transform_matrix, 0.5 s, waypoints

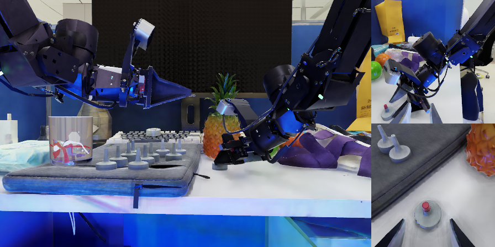R 529 -103 20, 64 56 -53, 65 -76 -2, 48. L 420 -12 153, 19 -98 -8, -98 -19 2, 22. Camera -25 -14 116, 100 -1 -3, -1 -100 0
right matrix: 0.414 0.649 0.639 0.529 0.334 -0.761 0.556 -0.103 0.847 -0.016 -0.532 0.020; gripper: 0.048
left matrix: 0.037 -0.982 0.188 0.420 -0.075 -0.190 -0.979 -0.012 0.996 0.022 -0.081 0.153; gripper: 0.022

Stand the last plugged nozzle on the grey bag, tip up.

right matrix: 0.379 0.659 0.650 0.540 0.322 -0.752 0.575 -0.092 0.868 -0.008 -0.497 0.010; gripper: 0.044
